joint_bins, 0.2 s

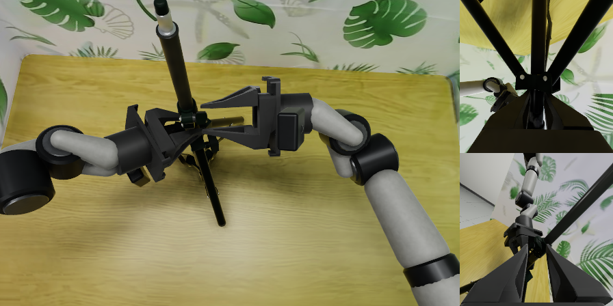R joints -8 56 -17 -109 42 -42 -72, 401 -90 290, -9 100 4, 83 5 56, 31. L joints -86 33 -112 -102 -98 22 -6, 419 -59 218, 50 -76 -41, 83 55 -1, 22. Camera 227 -123 696, 30 1 -95, 2 -100 -1

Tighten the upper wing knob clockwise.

128 135 128 130 140 133 122 90 128 128 128 128 128 128 128 0
